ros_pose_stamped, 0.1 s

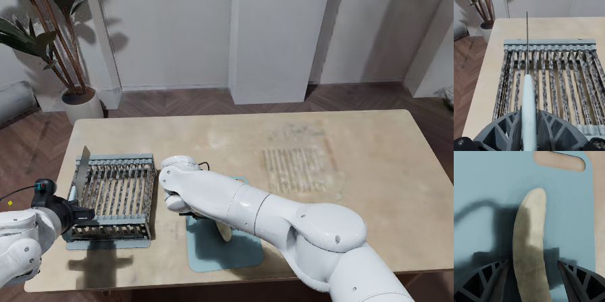R 500 3 44, 28 -29 -92, 10 -94 33, 44. L 443 333 186, 74 3 -67, 4 -100 0, 12. Camera 10 7 864, 66 -3 -75, -2 -100 2
right_pose: {position: {x: 0.4998, y: 0.0029, z: 0.0438}, orientation: {x: 0.976, y: 0.072, z: 0.132, w: 0.158}}
right_gripper: {position: 0.0439}
left_pose: {position: {x: 0.4434, y: 0.3326, z: 0.1857}, orientation: {x: -0.914, y: -0.018, z: -0.406, w: 0.009}}
left_gripper: {position: 0.0122}

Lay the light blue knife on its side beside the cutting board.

right_pose: {position: {x: 0.4928, y: -0.0078, z: 0.0839}, orientation: {x: 0.976, y: 0.071, z: 0.152, w: 0.139}}
right_gripper: {position: 0.0507}
left_pose: {position: {x: 0.4474, y: 0.2679, z: 0.1851}, orientation: {x: -0.914, y: -0.020, z: -0.406, w: -0.017}}
left_gripper: {position: 0.0069}
